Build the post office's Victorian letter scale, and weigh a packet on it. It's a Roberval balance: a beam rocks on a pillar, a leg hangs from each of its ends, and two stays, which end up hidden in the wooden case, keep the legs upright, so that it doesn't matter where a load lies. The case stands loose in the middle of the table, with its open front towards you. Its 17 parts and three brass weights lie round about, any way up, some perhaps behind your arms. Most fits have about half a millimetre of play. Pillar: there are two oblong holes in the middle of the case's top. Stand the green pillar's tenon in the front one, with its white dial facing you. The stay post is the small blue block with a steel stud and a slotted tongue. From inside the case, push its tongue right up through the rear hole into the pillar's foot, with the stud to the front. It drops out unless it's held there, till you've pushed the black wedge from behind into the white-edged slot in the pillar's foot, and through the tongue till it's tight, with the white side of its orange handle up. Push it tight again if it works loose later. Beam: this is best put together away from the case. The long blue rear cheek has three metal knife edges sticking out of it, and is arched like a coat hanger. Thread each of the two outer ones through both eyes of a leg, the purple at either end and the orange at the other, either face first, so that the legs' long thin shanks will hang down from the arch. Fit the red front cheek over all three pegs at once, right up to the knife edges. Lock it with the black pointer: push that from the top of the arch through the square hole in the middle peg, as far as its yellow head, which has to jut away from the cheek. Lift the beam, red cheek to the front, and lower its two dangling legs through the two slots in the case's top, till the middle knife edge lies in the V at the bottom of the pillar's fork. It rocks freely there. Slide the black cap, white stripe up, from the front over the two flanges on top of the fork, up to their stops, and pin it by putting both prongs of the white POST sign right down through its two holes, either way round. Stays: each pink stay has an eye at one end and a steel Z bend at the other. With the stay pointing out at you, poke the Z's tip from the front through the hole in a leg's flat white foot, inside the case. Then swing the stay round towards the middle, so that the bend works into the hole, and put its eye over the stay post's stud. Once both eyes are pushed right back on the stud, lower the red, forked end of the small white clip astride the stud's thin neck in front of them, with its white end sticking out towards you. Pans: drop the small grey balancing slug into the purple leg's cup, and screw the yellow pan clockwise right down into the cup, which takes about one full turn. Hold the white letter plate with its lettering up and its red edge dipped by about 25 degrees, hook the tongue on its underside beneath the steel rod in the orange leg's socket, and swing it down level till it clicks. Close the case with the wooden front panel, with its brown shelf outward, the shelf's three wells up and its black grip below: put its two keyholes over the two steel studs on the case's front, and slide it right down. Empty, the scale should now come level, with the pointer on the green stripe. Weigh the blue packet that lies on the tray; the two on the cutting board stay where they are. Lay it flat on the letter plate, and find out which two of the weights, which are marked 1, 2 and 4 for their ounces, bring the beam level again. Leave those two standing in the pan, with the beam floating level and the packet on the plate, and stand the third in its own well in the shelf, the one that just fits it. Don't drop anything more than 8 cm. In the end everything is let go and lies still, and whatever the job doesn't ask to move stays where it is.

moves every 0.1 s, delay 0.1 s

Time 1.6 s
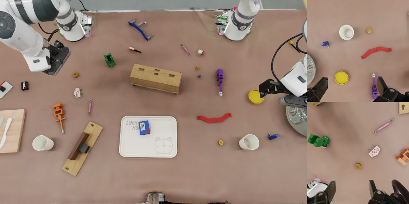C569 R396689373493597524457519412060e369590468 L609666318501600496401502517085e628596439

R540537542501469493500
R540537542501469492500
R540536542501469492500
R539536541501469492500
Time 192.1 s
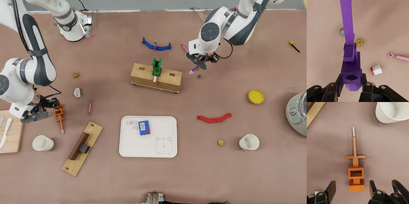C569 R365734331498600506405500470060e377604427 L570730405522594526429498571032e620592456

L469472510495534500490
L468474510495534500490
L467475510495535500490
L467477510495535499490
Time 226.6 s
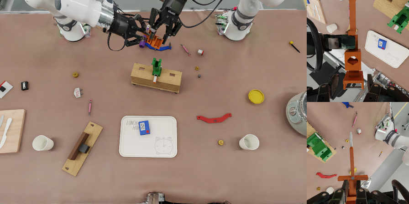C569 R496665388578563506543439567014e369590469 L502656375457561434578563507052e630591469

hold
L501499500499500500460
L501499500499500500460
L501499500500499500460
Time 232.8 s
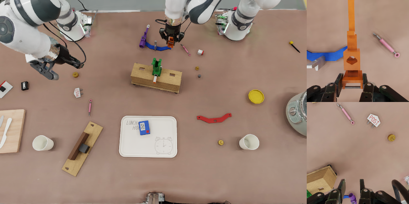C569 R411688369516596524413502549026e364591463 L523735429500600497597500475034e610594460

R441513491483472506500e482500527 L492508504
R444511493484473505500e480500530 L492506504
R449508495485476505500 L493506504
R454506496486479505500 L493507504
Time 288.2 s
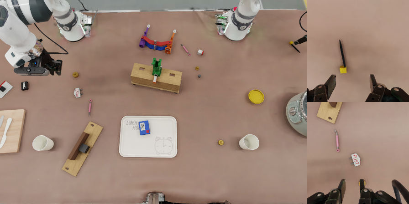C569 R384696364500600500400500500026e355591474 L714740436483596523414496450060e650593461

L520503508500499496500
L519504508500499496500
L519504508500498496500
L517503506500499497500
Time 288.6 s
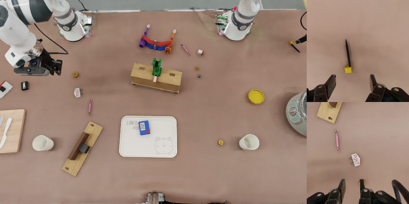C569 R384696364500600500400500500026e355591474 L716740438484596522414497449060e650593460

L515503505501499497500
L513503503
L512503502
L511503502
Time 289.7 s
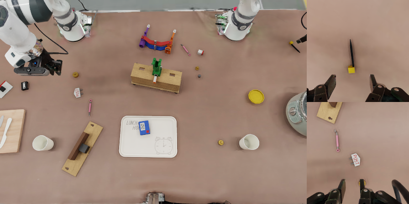C569 R384696364500600500400500500026e355591474 L718741439485596522415498448060e650593458

L508502501
L508502501
L507502501
L507502501
L507502501
L507502501
L507502500
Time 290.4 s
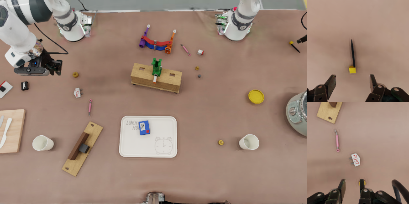C569 R384696364500600500400500500026e355591474 L719741439485596522415499448060e650594458

L506501501
L504501501
L502501500
hold
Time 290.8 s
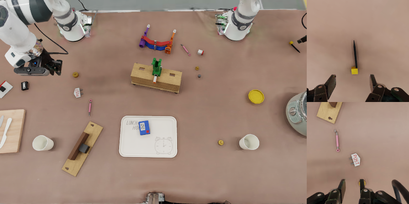C569 R384696364500600500400500500026e355591474 L720741439486596523415500448060e651594456

hold
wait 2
L502508496501499501470
L503515493503496502470
L505522493505496502471
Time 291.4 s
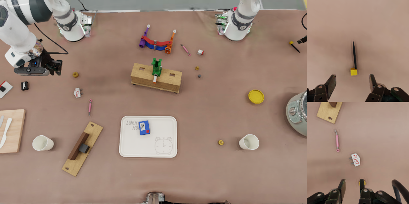C569 R384696364500600500400500500026e355591474 L720742438485597520416498447052e651594454

L507526496508496501486
L507524499508498501500
L505521504506499501500
L503517506504499500500
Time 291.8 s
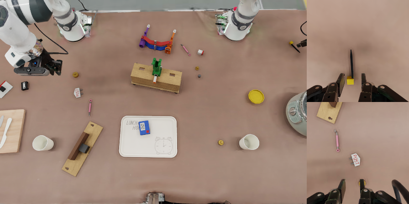C569 R384696364500600500400500500026e355591474 L720749436482595525418500443030e652599438

L501512505
L499510504
L498506502
L498507502
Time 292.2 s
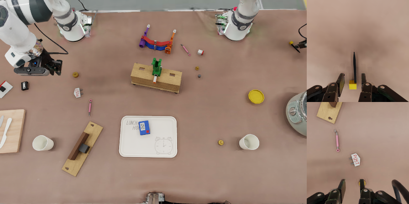C569 R384696364500600500400500500026e355591474 L721752437483595527418501443030e653602433

L497508502
L496509502
L496507502
L496505502
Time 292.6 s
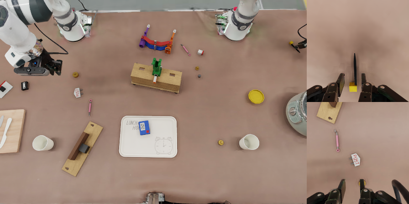C569 R384696364500600500400500500026e355591474 L721754437483595527418501443030e654603432

L496503501
L496502500
L496502500
L497502500
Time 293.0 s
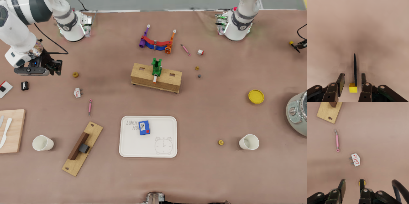C569 R384696364500600500400500500026e355591474 L721755438483595527418501443030e654603431

L497501500
L497501500
L497500500
L497500500
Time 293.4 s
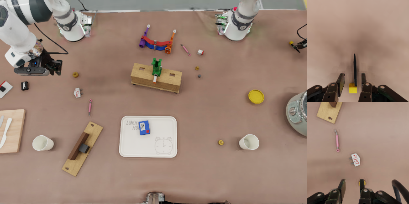C569 R384696364500600500400500500026e355591474 L721755438482595527418501443030e655603431

L497500500
L497500500
L497500500
L497500500
L497500499
L498500499
L499499498
L499499498
L499498498
L498501499
L498503500
L498505500
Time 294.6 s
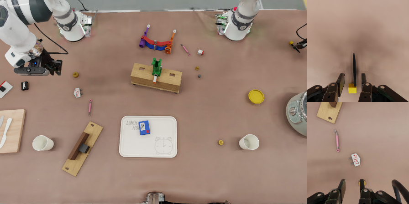C569 R384696364500600500400500500026e355591474 L720756438482595527418501443030e655603431

L498506501
L499504501
L500503502
L500502501
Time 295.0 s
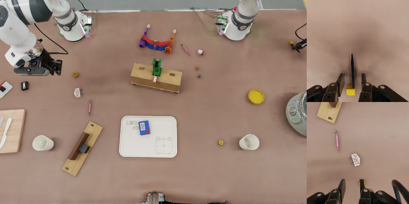C569 R384696364500600500400500500026e355591474 L719757438482595526418500442030e655604431

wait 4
L501501501
L501501501
hold
hold
L501500500500500500469
L501500500500500500469
L501500500500500500470
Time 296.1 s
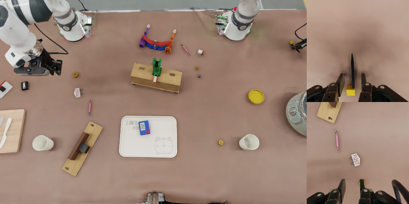C569 R384696364500600500400500500026e355591474 L719757438482595526418500442022e656604431

L501500500500500500485
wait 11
R509500503501497499500 L501494500
R517500505502493498500 L501489500
R532499509503487495500 L499482500
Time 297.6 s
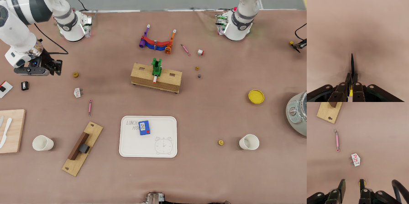C569 R385696364500600500400500499026e355591474 L720757438482595525418500442004e655604431

R544499513505482493500 L497477499501500501496
R537499512505486494500 L494478497
R540498512505485493500 L483481489501496504496
R543497512506483492500 L473484484503493506496
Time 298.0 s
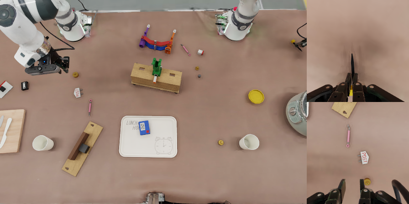C569 R393696366503600502401503485026e355591473 L721754439482595527418501443004e654603431

R540497510505484492500 L472486485503493506496
R543497510505483491500 L466488481505492507496
R546498510506482491500 L460489478506490508496
R541499508506484492500 L463490480506491507496
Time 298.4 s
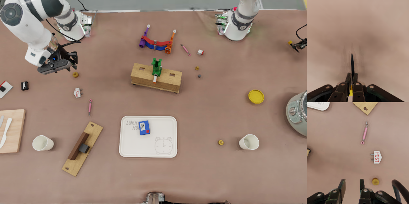C569 R404695370509599506405510469026e355591472 L713753436475592529422499437004e652603431

R541500507506484492500 L460490478506490508496
R542501505506483491500 L457490477507488509496
R540502503505484491500 L458490479507488509496
R541503503505484491500 L457490480509489509496
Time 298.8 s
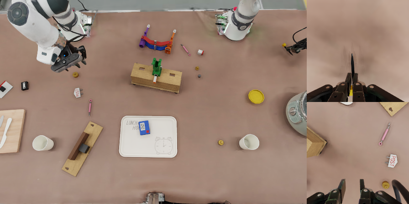C569 R415694374516598511413519454026e355591471 L702752430464588532428496431004e651603429

R542503503505484491500 L455490481511489509496
R541503503505484491500 L456490483511490509496
R542502503505484491500 L456490485513490508496
R543502503505484490500 L455489487514490509496
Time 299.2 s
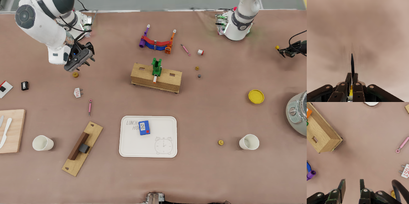C569 R426694377522596516424527441026e357591468 L689750424452581535436495423004e649603428

R542502503505484490500 L458489488513491508496
R542502503504484490500 L457488489514492508496
R543503503504484490500 L456486490514492508496
R542503502504485490500 L457485491514492508496
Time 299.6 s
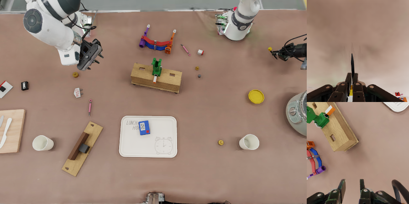C569 R438693381529593523439536429026e361591464 L674748420441571539444499417004e647605424

R542503502503485489500 L456483492515492508496
R543503502503485488500 L455481493516493509496
R541503502503486488500 L457481494515494508496
R542502502503486488500 L457480495516494508496
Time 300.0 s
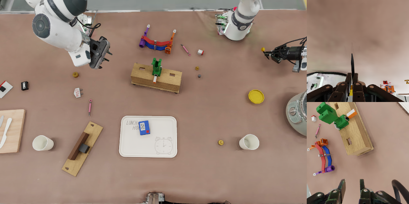C569 R448693384535589529455543422026e366591461 L660744418432559542450503414004e645606422

R543502502503486487500 L456478496516494508496
R542503501502486488500 L458478496516494508496
R543504501502487487500 L458476497516495509496
R544504501502487487500 L457475498517495509496
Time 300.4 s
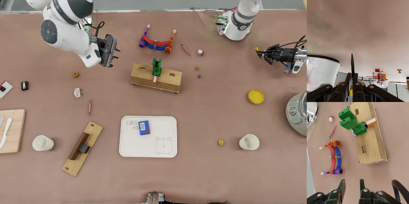C569 R457692386541585534469548418026e370591458 L649739416425549544454509412004e643607420

R542504501502487487500 L460475498517496508496
R543504501501487486500 L459474499517496508496
R544504501501487485500 L458473499518496508496
R543504501501488486500 L460473500517496508496
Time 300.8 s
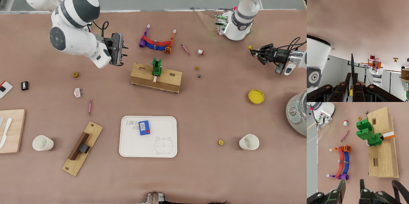C569 R467692389547579540487551415026e375592456 L637734415418535546457516411004e642609418

R544504502500489486500 L459473501518496508496
R546504502500489485500 L457472503519496508496
R545504502500489485500 L458472504518497508496
R545505503500489484500 L456472505519497508496
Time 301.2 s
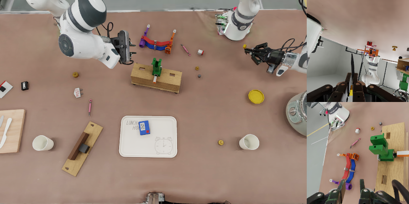C569 R477691392552572546505551414026e381594453 L625727413413521545460525412004e640610416

R546506502500490484500 L454471506519497508496
R544506502500490484500 L456472506519497507496
R545506502500491484500 L455474506520498506496
R546506501500491483500 L453476505521498505496
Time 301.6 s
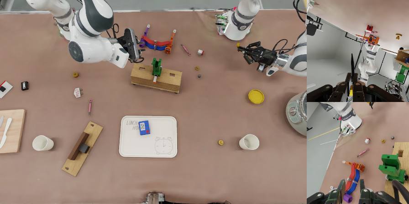C569 R488690395558564551522549415026e387596450 L613721412410506544461534415004e637611414

R544506500500492483500 L454478505521499504496
R543506500499493483500 L453480506522501502496
R541507499499494483500 L452481506523503501496
R538506499500494484500 L454482505522504500496
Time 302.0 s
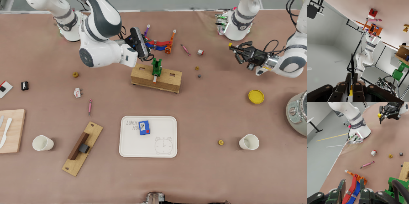C569 R498690398563555556536543417026e393598448 L599717411409495541462547421004e633611413

R537506498500495485500 L453482506522506500496
R536506497500496485500 L453482506523507499496
R534507497500497486500 L457483506522507499496
R532508498500497487500 L456483507522509498496
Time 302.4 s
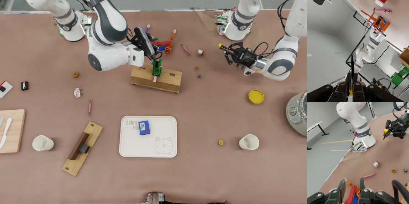C569 R507689401567546559547535419026e398601445 L584714410411487543459562433004e627612412

R531508499500497488500 L456483508522510498496
R528508498500498490500 L460483508520510497496
R527510499501499492500 L459482508520512497496
R525511500501500494500 L458481507520513497496
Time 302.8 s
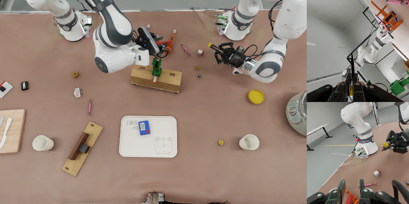C569 R513690403568541561552531420026e401603444 L572712410413482546457572446004e622613412

R523512500501500495500 L462481507519513498496
R521512499501501496500 L461480508519514498496
R519512498501501497500 L460479510519515497496
R518512497501502497500 L462479510518514497496
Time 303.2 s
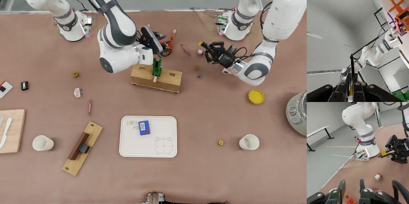C569 R516691405568539562554530422026e403604443 L558707411418475551454581465004e615614413

R516511495500502497500 L464478512517515497496
R515511493500502497500 L468478512516514498496
R514511492500502498500 L473479512515513498496
R513511491500502498500 L483483510511510498496
